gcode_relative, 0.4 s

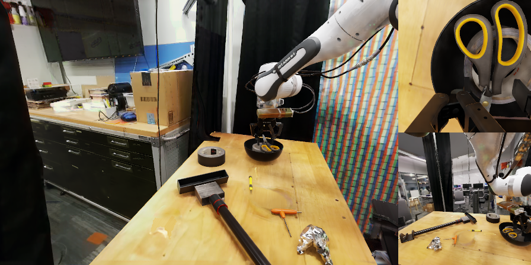R 621 -267 66, 0 0 -100, 87 49 -1, 57. Camera 385 609 420, 54 -78 -32, -83 -55 -4

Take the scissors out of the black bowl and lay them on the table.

G91 G1 X-0.6 Y-0.4 Z0.5 A-0.1 B0.2 C0.0 S0.3
